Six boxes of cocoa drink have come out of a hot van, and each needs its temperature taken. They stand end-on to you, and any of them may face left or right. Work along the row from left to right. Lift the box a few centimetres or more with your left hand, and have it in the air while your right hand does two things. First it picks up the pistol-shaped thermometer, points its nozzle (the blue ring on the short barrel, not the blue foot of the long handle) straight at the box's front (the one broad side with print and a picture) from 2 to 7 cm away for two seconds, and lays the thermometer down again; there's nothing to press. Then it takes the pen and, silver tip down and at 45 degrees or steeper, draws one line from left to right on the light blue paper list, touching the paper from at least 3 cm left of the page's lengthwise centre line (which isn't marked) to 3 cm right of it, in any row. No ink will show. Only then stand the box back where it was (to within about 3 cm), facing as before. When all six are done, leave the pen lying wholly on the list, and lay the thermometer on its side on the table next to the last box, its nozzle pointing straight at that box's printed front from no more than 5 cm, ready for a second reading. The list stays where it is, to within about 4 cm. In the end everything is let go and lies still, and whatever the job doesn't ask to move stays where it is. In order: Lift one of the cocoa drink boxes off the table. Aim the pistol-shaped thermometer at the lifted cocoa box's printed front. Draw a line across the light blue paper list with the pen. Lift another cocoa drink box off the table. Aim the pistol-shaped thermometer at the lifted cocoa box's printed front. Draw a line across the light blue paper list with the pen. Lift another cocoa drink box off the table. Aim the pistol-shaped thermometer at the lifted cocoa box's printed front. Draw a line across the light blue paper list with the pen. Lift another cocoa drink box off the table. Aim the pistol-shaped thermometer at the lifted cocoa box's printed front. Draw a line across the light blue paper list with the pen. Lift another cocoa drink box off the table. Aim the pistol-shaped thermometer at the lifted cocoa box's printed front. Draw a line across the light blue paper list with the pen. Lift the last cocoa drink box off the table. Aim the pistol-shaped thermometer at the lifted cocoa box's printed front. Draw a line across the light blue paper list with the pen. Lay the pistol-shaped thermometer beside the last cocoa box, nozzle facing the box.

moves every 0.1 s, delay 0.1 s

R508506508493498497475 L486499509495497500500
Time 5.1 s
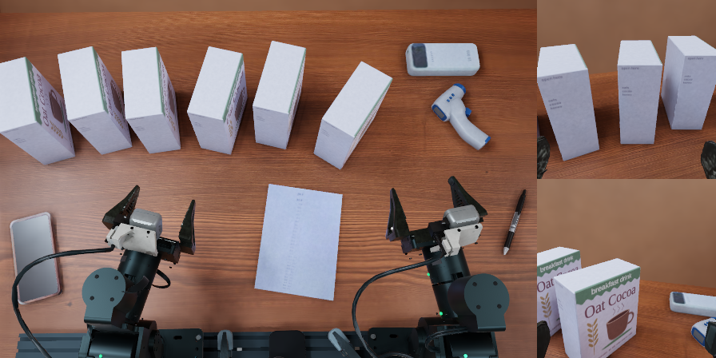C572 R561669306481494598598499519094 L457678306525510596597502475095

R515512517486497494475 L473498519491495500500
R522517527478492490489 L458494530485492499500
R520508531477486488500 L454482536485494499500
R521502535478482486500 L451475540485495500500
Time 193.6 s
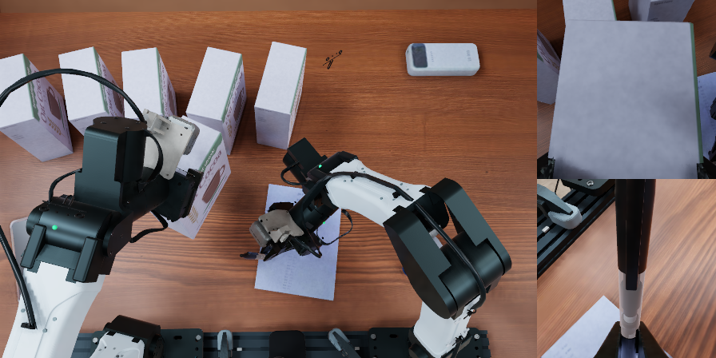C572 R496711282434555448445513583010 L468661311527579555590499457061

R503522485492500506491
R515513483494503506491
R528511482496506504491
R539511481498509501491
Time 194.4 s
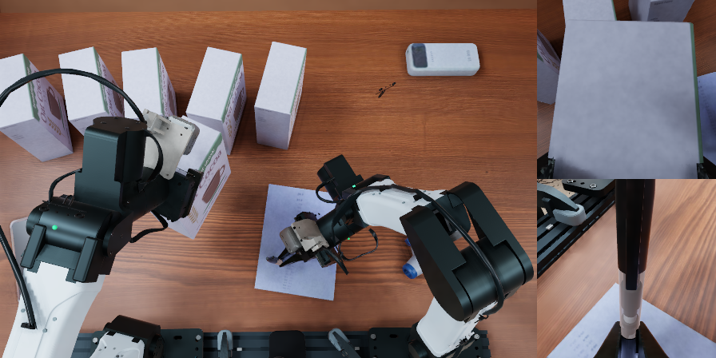C572 R505713279420543457456507589010 L468661311527579555590499457061

R542511488500515494491
R541510489499516494491
R540510489498517494491
R536510490497517494491
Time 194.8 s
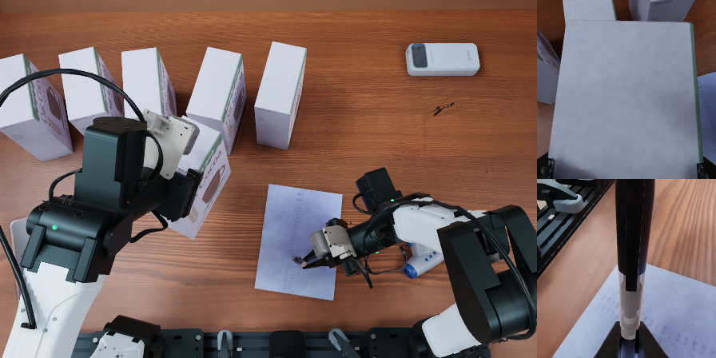C572 R516713279414543472473507596010 L468661311527579555590499457061

R533510490497517494491
R523510489498511495491
R515510488498505495491
R509495490498502494491
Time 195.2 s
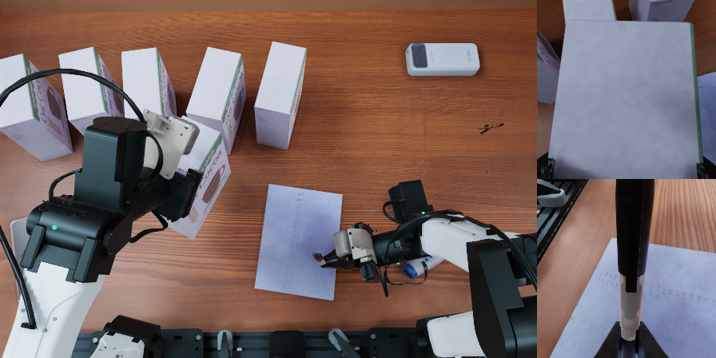C572 R523713280411543486488508599010 L468661311527579555590499457061

R509479492499502493491
R505474500499506487491
R500472512499512484491
R497484512492519478491
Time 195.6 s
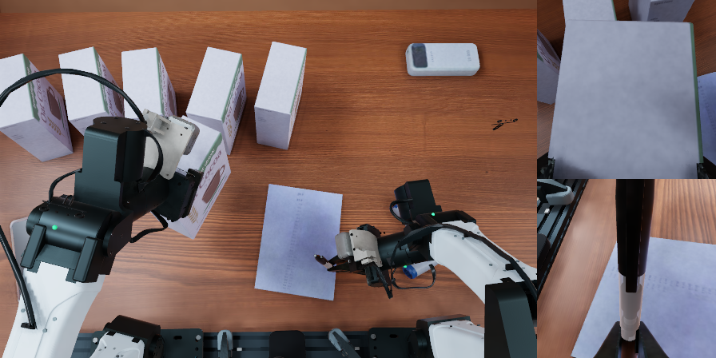C572 R526708278416553487491511599010 L468661311527579555590499457061

R497497509486525474491
R498506507482529471491
R499508509483531471491
R500507510485532471491
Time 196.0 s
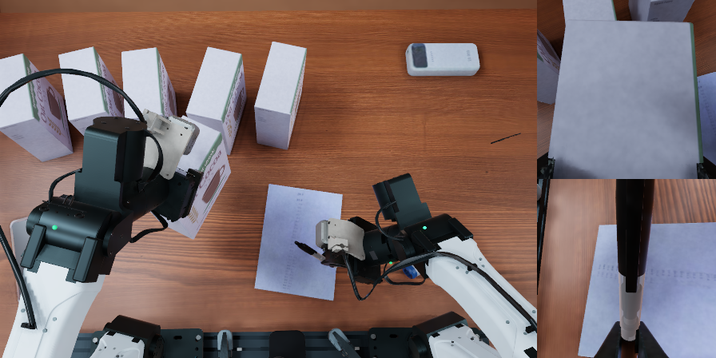C572 R523706280432573494512519597010 L468661311527579555590499457061

R501508510486533471491
R501509509486533470491
R502510510486532470491
R501508511488532471491
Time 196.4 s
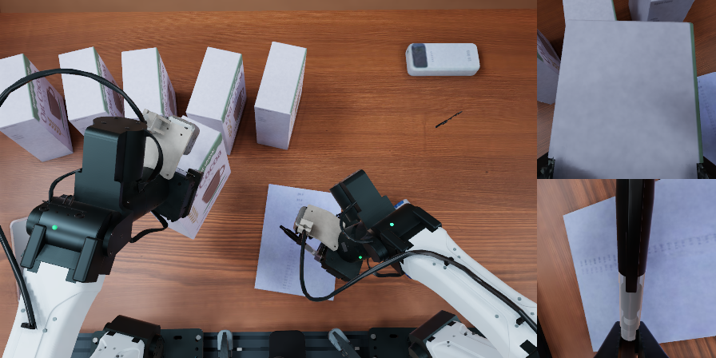C572 R522708282458591495543525587010 L468661311527579555590499457061

R500507511490531472491
R499506509491530472491
R498506509491529472491
R498508508492527474491
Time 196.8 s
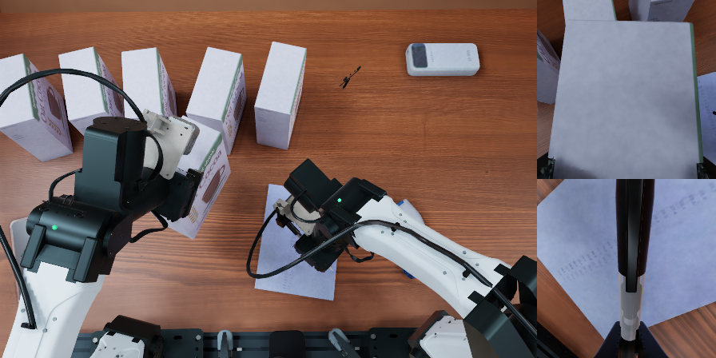C572 R521710284488599489571517568010 L468661311527579555590499457061

R497509508493525477491
R499518505496519483491
R499525504498513489491
R502529500499508494491
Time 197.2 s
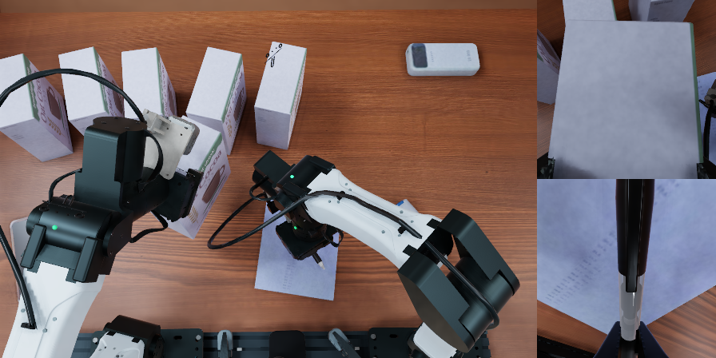C572 R520714286509598480586503551010 L468661311527579555590499457061

R501529500500505497491
R504519497500503498491
R509513491498501497491
R510508490497501497491
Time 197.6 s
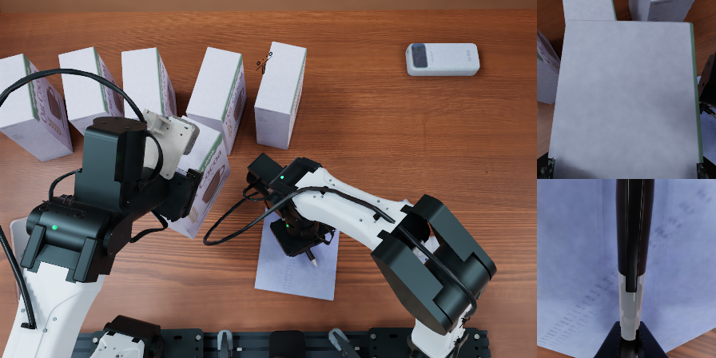C572 R518720288509598482589500546010 L468661311527579555590499457061

R510507490497500498491
R509507491497500498491
R509507491497500498491
R509507491497500498491
R509507491497500498491
R509507491497500498491
R508505492
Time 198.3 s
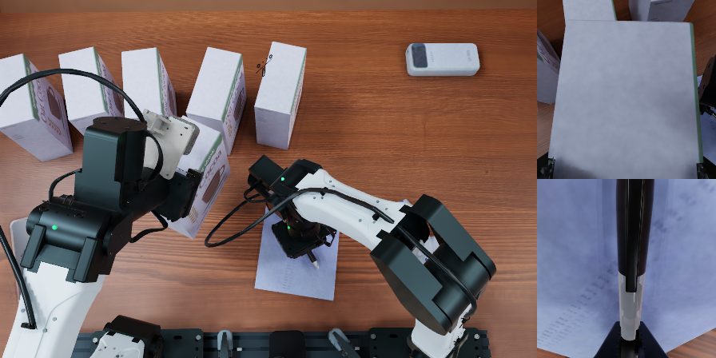C572 R519721287510598481589500546010 L468661311527579555590499457061

R504503495
R502501498
hold
hold
